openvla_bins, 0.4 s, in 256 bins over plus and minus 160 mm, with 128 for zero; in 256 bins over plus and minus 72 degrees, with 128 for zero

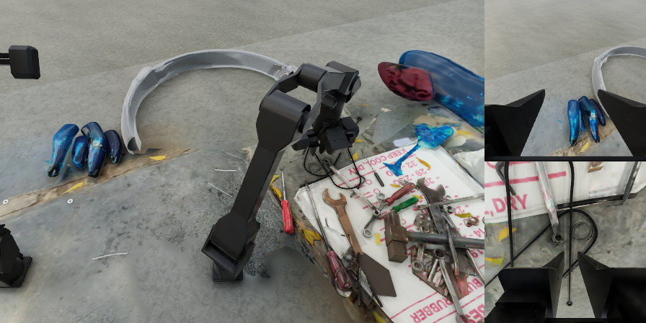R 209 -30 868, -2 64 77, -95 22 -21, 21. L -500 -203 677, -3 -16 99, 100 0 3, 86. Camera 674, 1 -62 -78

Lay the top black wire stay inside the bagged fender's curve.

128 132 132 128 128 128 63 128 128 128 128 128 128 255
